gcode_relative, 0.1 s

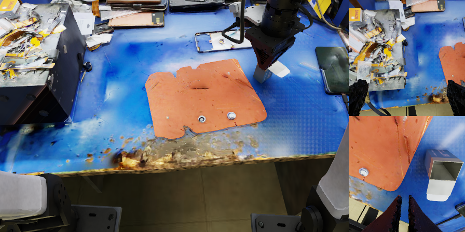R 337 -163 104, -8 -1 -100, 65 -76 -4, 11. L 275 273 318, 49 -1 -87, 0 -100 1, 94. Camera -82 -3 545, 53 6 -85, 6 -100 -3

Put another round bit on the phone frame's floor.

T1 G91 G1 X-10.6 Y8.0 Z-5.9 A0.0 B0.0 C0.0 S11.2
